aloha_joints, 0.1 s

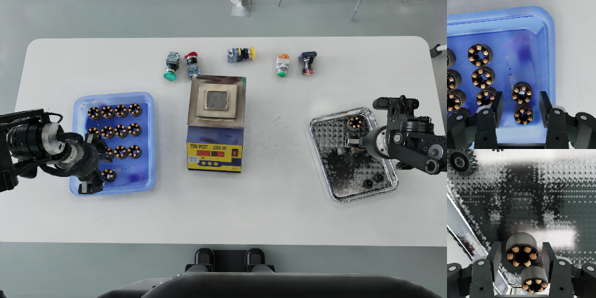R joints 76 -36 -37 72 -39 14 -18, 400 -338 20, 28 -2 -96, 6 100 -1, 49. L joints -94 46 45 -92 -50 17 30, 303 312 78, 2 -7 -100, -100 -1 -2, 46. Camera 135 1 859, 28 3 -96, 2 -100 -3
[-1.637, 0.800, 0.794, -1.601, -0.878, 0.292, 0.522, 0.53, 1.334, -0.626, -0.645, 1.250, -0.681, 0.252, -0.309, 0.56]

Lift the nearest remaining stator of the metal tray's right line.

[-1.703, 0.843, 0.818, -1.658, -0.901, 0.206, 0.506, 0.58, 1.334, -0.626, -0.645, 1.250, -0.681, 0.252, -0.309, 0.53]
